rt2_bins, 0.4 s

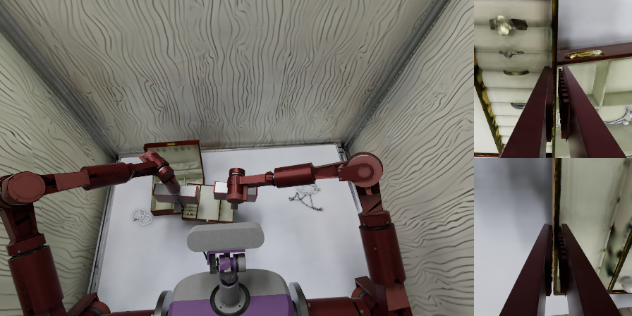R 419 -24 105, 4 4 -100, 12 99 4, 4. L 418 191 107, 0 0 -100, 12 99 0, 3. Camera 52 -20 1142, 48 -2 -87, -6 -100 -1

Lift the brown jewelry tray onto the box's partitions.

0 133 134 128 128 128 130 255 131 134 128 128 128 129 255
